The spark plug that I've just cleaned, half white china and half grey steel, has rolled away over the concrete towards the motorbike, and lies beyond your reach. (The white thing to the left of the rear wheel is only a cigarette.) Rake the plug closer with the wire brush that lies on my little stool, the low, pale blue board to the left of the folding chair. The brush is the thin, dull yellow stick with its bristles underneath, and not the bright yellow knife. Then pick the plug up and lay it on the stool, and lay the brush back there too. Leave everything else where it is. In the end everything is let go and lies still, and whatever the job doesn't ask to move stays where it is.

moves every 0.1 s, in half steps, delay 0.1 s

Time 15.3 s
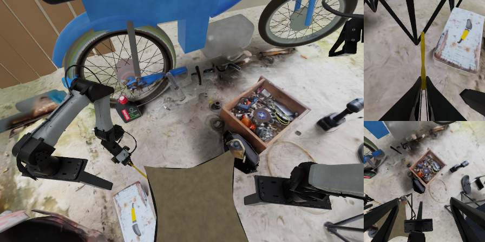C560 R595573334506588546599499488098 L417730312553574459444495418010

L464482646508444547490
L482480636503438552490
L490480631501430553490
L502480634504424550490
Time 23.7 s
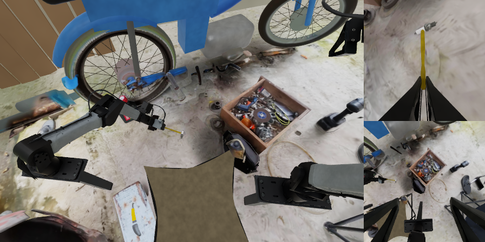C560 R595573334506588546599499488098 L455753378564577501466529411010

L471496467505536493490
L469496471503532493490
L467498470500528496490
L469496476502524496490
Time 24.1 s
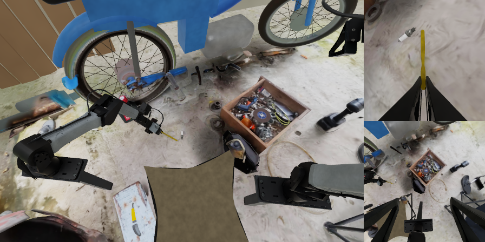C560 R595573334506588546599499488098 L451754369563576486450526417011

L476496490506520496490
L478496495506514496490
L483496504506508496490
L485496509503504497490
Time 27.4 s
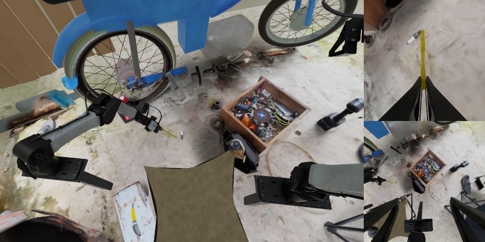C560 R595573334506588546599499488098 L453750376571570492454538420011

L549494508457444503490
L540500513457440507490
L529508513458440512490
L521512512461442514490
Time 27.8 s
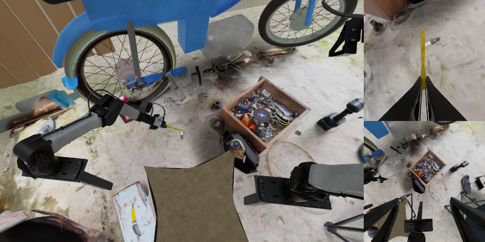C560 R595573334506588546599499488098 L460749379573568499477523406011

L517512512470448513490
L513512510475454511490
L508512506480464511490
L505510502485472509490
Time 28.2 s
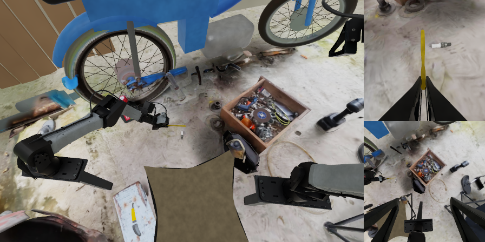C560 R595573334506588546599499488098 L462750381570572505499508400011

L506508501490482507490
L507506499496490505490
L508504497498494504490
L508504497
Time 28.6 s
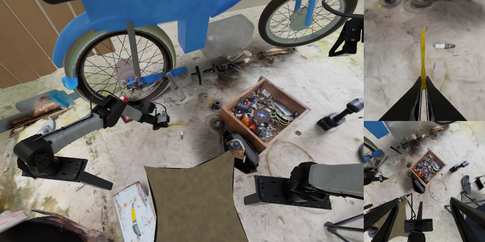C560 R595573334506588546599499488098 L462751381568573507507503400011

L508504497
L509504495
L509504495
L509504495
L508504497
L508504497
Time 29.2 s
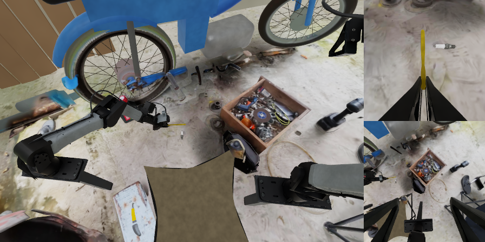C560 R595573334506588546599499488098 L462751381568573507508502400011

L506502496
L505502498
L503502497
L503504497
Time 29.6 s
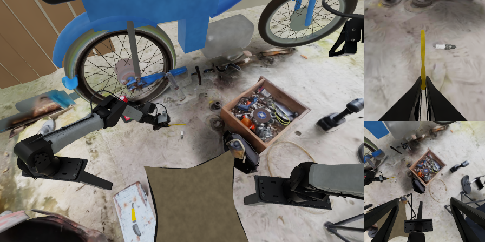C560 R595573334506588546599499488098 L462751381567574508508502400011

L503504497
L503502497
L503504497
L503504497
L503502497
L503504497
L503504497
L503502497
L503504497
L503504497
L503504497
L495512491498498510490
L485520485495496515490
L486522478495498517490
L490522474493500516490
L502516466494506513490
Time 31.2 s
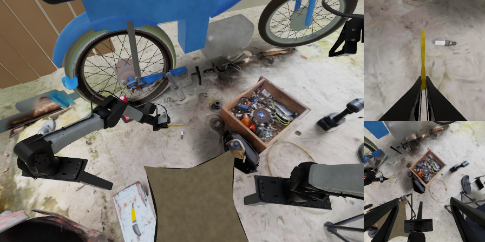C560 R595573334506588546599499488098 L461753380563577507509501400011

L514510463499512508490
L522506460500518504490
L523506453500520504490
L521504452502526501490
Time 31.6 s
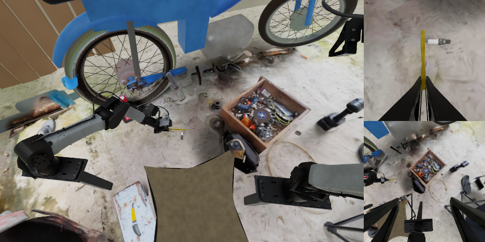C560 R595573334506588546599499488098 L463754374561580502504499400011

L519502447500530500490
L509504445500534500490
L503502444501538498490
L498500445502540496490
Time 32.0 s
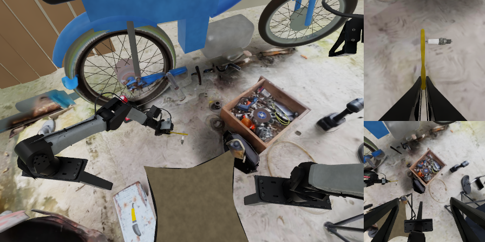C560 R595573334506588546599499488098 L465755369560580495492499400010

L496500444500540496490
L493500442500542496490
L492498444500542496490
L491498446502542495490
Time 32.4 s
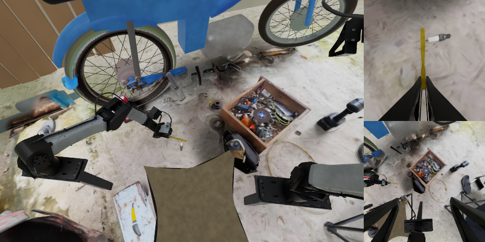C560 R595573334506588546599499488098 L463755362558580484476498403010

L491496450503540493490
L490496454503538493490
L490496454501536494490
L491496461501530494490
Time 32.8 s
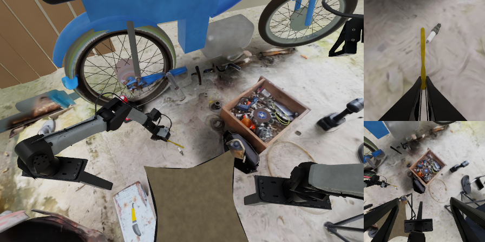C560 R595573334506588546599499488098 L461756355554580474459498409011

L496494470501524494490
L501496478501516494490
L501496483500512496490
L502496486497508497490
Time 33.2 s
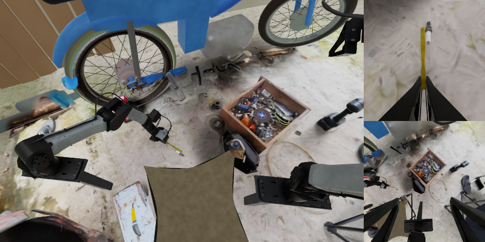C560 R595573334506588546599499488098 L460756352553579470451500413011

L502496486497506497490
L505496489497506497490
L505496489499504497490
L505496489
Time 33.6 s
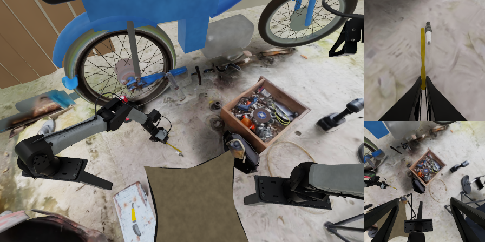C560 R595573334506588546599499488098 L459756352552579469450499414011

L502498486
L503496488
L503496488
L505496489
L503496488
L503496488
L503496488
L503496488
L503496488
L503496488
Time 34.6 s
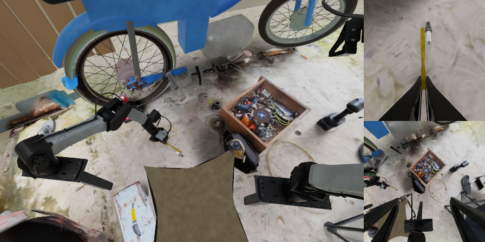C560 R595573334506588546599499488098 L459756351552579469450499414011

L505494493
L507492499
L507492503
L507492505
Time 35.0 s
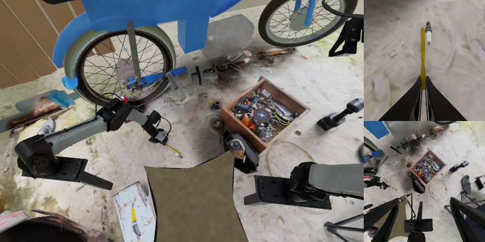C560 R595573334506588546599499488098 L459756349552579467449498414011

L508492508
L508492508
L506492507
L508492508
L530464537512502488490
L551434568524502480490
L544414563523502482490
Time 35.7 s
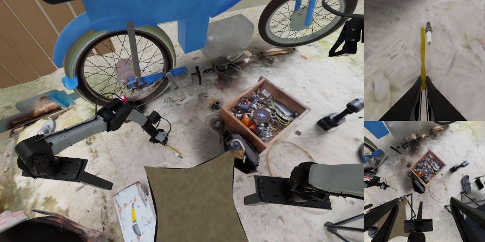C560 R595573334506588546599499488098 L459756350553579469449501414010

L536398557520500485490
L501400533513500490490
L466412509506500496490
L411436485501500503490
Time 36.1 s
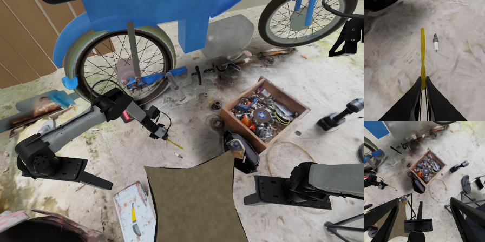C560 R595573334506588546599499488098 L461744353558578474448511415011

L373454481502496505490
L355464471502496505490
L356468460504498506490
L368470446504502506490
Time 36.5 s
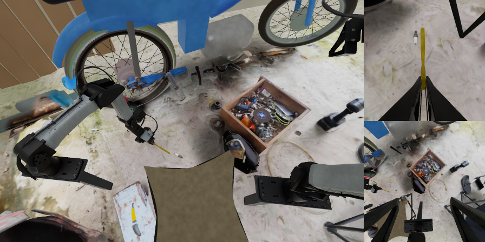C560 R595573334506588546599499488098 L440738342555579471450503414011

L373472440505504504490
L398476420503510503490
L416478404504516502490
L470482389503532497490
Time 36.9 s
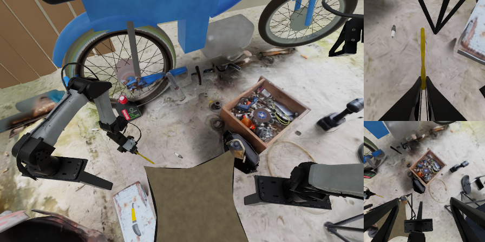C560 R595573334506588546599499488098 L420734325553579467449498414011

L511488380504544495490
L541498372502554495490
L546500352493556497490
L526502347485548500490
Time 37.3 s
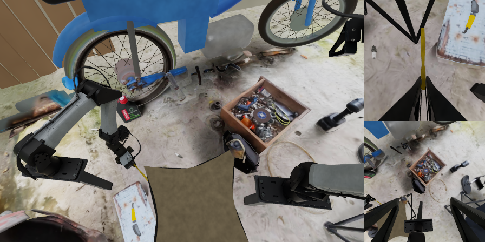C560 R595573334506588546599499488098 L423733306545579458427505432011

L509502355483540504490
L497512378484530506490
L490520393484524506490
L490534428488510508490
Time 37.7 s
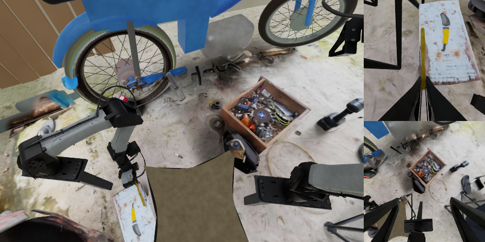C560 R595573334506588546599499488098 L427734283532576443410505456011

L498546455490500507490
L505542478493494506490
L504534486496492505490
L501518492497494503490
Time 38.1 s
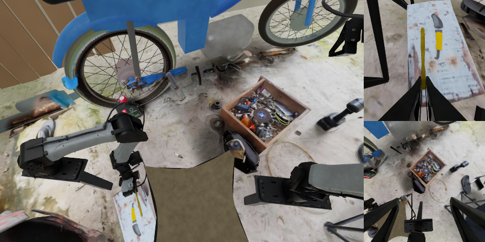C560 R595573334506588546599499488098 L426740275528575439408502461011

L500510496496494505490
L499504497497496503490
L501504498
L498504499
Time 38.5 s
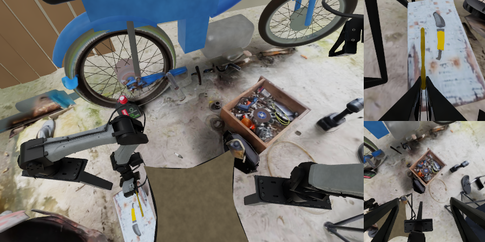C560 R595573334506588546599499488098 L427742275528575440409502460011

L496504498
L498504499
L499504497
L498504499
L496504498
L498504499
L498504499
L498504499
L499504497
L498504499
L496504498
L496504498
L498502499
L496502498
L496502498
L496502498
L496502498
L496502498
L496502498
hold
L496502498499498502539
L498502499499498502539
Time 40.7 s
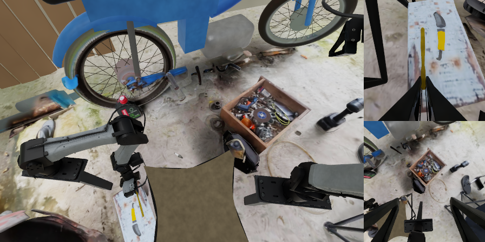C560 R595573334506588546599499488098 L427742275528574439409501459016

L498502499499498502526
hold
hold
hold
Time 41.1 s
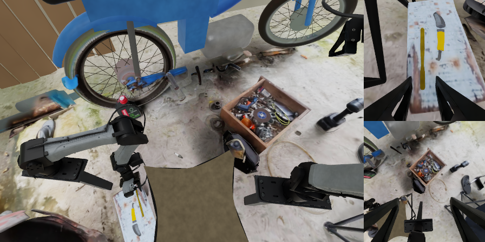C560 R595573334506588546599499488098 L427742274528574439409500458048

hold
L508478512501500498500
L516456524502500496500
L517434556506492496500
L528424591514484493500
L529446633521470496500
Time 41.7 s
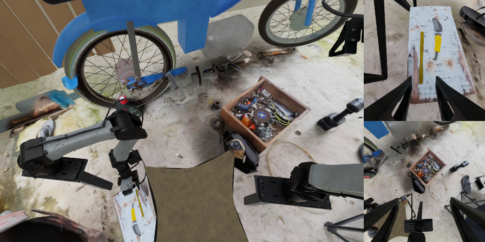C560 R595573334506588546599499488098 L426736278529574439411497454048

L518474657527464503500
L496494669529458508500
L482502674529458513500
L490508677530462517500
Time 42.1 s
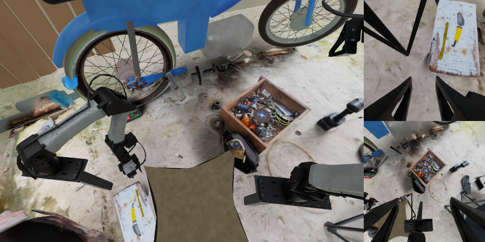C560 R595573334506588546599499488098 L427732300540579453426498433048

L502510680530466522500
L544516659528478525500
L581520643525482527500
L617522611523486523500
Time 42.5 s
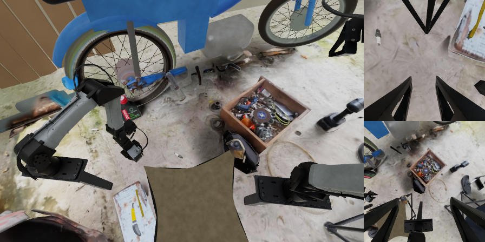C560 R595573334506588546599499488098 L428736322538587468439497421048

L637520580522488520500
L640522549518486519500
L630528527514484517500
L611532505512482516500
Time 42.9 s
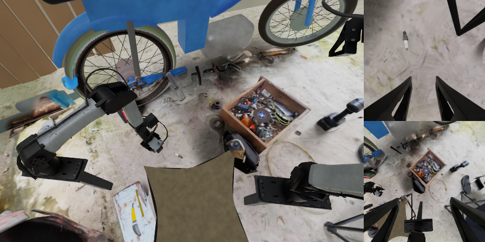C560 R595573334506588546599499488098 L454738335533592478440502420048

L601532499511482514500
L589526496510482511500
L580522496511484509500
L563518495510486507500
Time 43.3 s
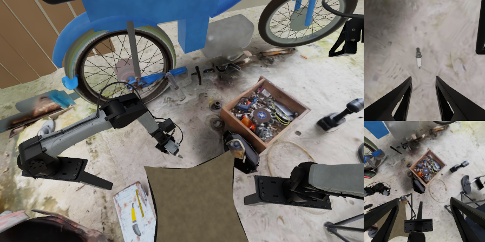C560 R595573334506588546599499488098 L472743333530594483444503417048

L553516495508488506500
L535514496508490506500
L524510500507492505500
L512508503507494505500
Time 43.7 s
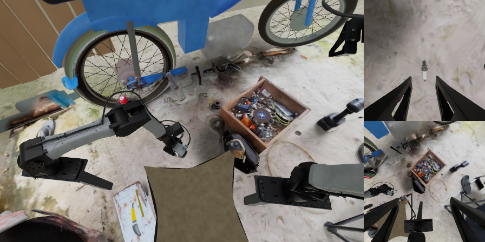C560 R595573334506588546599499488098 L481744331530594486447504415048

L506506507507496503500
L500506509507498503500
L498506505507498505500
L496506505505500504500
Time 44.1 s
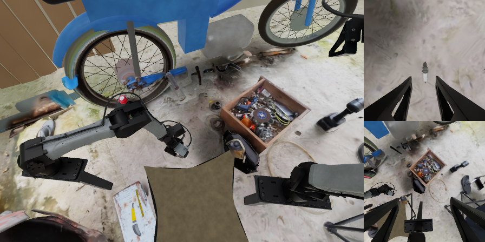C560 R595573334506588546599499488098 L482745331530595487449504414048

L498504505505500504500
L499504506505500502500
L501504507505500502500
L499504506505500502500
L499504506505500502500
L498504505505500504500
L498504505505500504500
L499504506505500502500
L499504506505500502500
L498504505505500504500
L498504505505500504500
L499504506505500502500
L499504506505500502500
L498504505505500502500
L498504505505500504500
L496504505505500504500
L498504505505500502500
L499504506505500502500
L497506503505500504500
L496506505505500504500
L498520504505500502500
L501536503505500502500
L497556501505500504500
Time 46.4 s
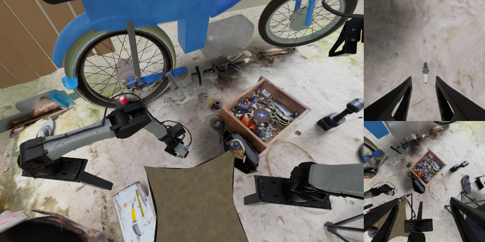C560 R595573334506588546599499488098 L483746331530594487449505414048

L496564498505500504500
L496560498505500504500
L499550502505500502500
L504532506506500501500
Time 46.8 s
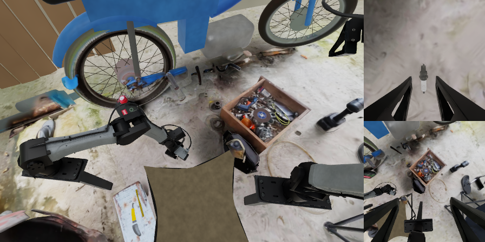C560 R595573334506588546599499488098 L482756330529595486449503414048

L506520507508500501500
L508510508506500501500
L506504507505500502500
L503502508505500502500
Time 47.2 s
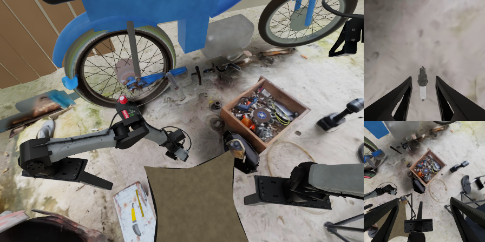C560 R595573334506588546599499488098 L482760330530595487449504414048

L501502507505500502500
L502502505505500502500
L500502504505500502500
L500502504505500502500
L499502506505500502500
L498502504505500502500
L498502504505500504500
L497502503505500504500
L498502504505500502500
L500502504505500502500
L497502503505500504500
L498502504505500504500
L498502504505500504500
L499502506505500502500
L501502507505500502500
L500502504505500502500
L500502504505500502500
L498502504505500502500
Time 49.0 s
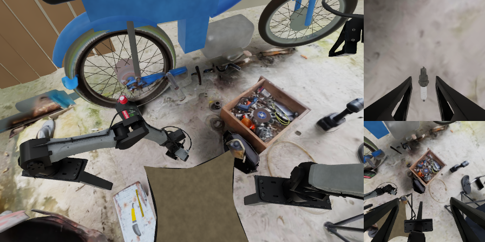C560 R595573334506588546599499488098 L482760330529595487449504414048

L497502503505500504500
L497502503505500504500
L498502504505500504500
L498502504505500502500
L500502504505500502460
L497502503505500504460
L497502503505500504473
L498502505505500502482
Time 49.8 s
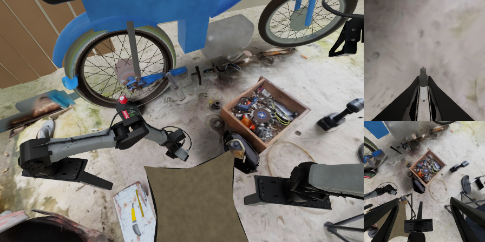C560 R595573334506588546599499488098 L482760330529595487449504414019

L498502505505500502482
L497502503505500504482
L509480510506500501490
L522456519509500500490
L517432521509500500490
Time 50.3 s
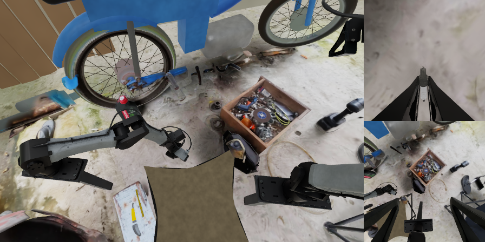C560 R595573334506588546599499488098 L482760330529595486449503414019

L521406527510500498490
L497396547511500494490
L469396565512500492490
L416418568508502497490
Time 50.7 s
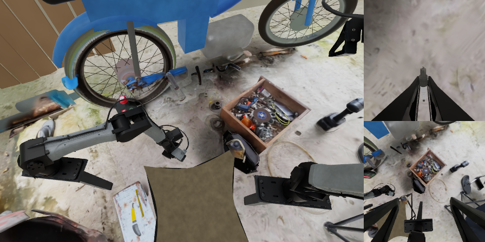C560 R595573334506588546599499488098 L477751328527595486449502414019

L372442566
L354454545503506499490
L351456526501510498490
L361450509502512495490
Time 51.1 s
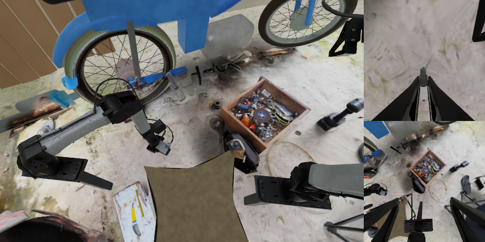C560 R595573334506588546599499488098 L452745334525596485452498412019

L370446502504512491490
L375446480503512488490
L376448463503512488490
L412452426502522490490
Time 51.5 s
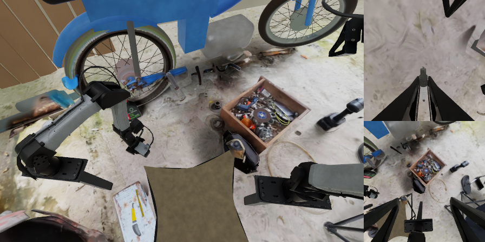C560 R595573334506588546599499488098 L426740328526595482452496412019

L445456397503532493490
L492466379504544495490
L519478367504550500490
L522490361503550503490
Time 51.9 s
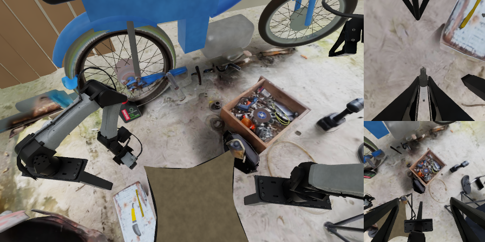C560 R595573334506588546599499488098 L418734311527594479438501422019

L504498357500540509490
L478502366501534512490
L467502376503530512490
L453502394505526513490
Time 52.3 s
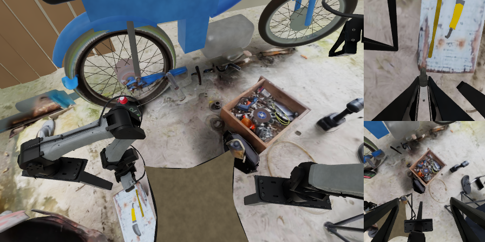C560 R595573334506588546599499488098 L422734286521594473416503446019

L447500411506522511490
L447510431508516508490
L448518440506514507490
L459534460506506507490
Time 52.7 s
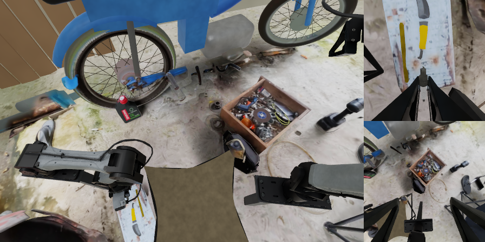C560 R595573334506588546599499488098 L416735268513594470407502464019

L480546476507498503490
L505542489507492499490
L509532495506492496490
L510518502506492496490
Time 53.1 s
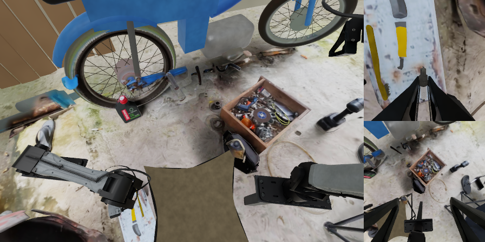C560 R595573334506588546599499488098 L411741262509595470405499468019

L508508506506496496490
L510502507506496496490
L510502507506498496490
L510502507506500496490
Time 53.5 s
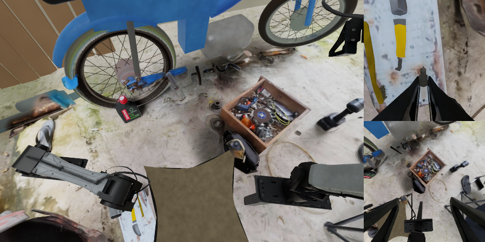C560 R595573334506588546599499488098 L410743262509595470406498465019

L510500507506500496490
L510500507506500496490
L510500507506500496490
L510500507506500496490
L510500507506500496490
L509500504
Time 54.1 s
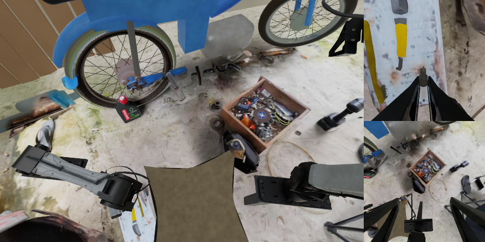C560 R595573334506588546599499488098 L411743262510595471406499465019

L508500501
L506498501
L507498499
L507498499
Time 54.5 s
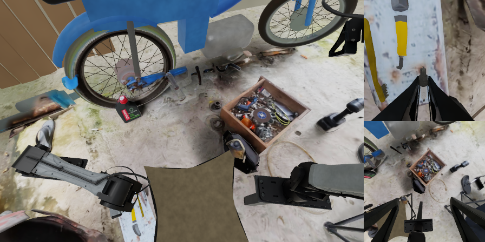C560 R595573334506588546599499488098 L411743263510596473406500465019

L507498499
L507498499
L507498499
L507498499
L507498499
L507498499
L507498499
L507498499
L507498499
L505498498
L505498498498500499531
L505498498498500499531
L505498498498500499523
